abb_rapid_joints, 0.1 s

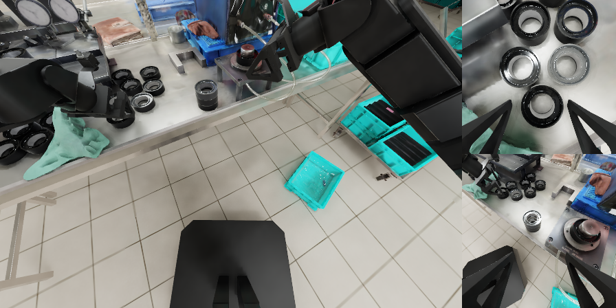R joints -63 34 53 -107 -74 3 67, 567 -37 151, 32 67 -67, 91 -42 0, 85. L joints 68 -72 -81 118 85 45 -54, 525 354 31, 44 0 -90, -2 -100 0, 89. Torso joints 100. Base. Camera 219 27 343, 49 -1 -87, 1 -100 2
T_ROB_R: MoveAbsJ [-62.7,34.5,53.4,-106.8,-74.3,3.3,66.9], vmax, fine, tool0;
T_ROB_R: g_MoveTo 84.9;
T_ROB_L: MoveAbsJ [67.8,-71.7,-80.9,118.3,85.3,45.4,-54.0], vmax, fine, tool0;
T_ROB_L: g_MoveTo 89.3;
Set_torso [100.0];
Set_base [0.0,0.0,0.0];

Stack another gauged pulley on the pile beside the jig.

T_ROB_R: g_MoveTo 85.6;
T_ROB_L: MoveAbsJ [66.9,-71.7,-80.9,117.9,85.3,45.2,-52.9], vmax, fine, tool0;
T_ROB_L: g_MoveTo 91.0;
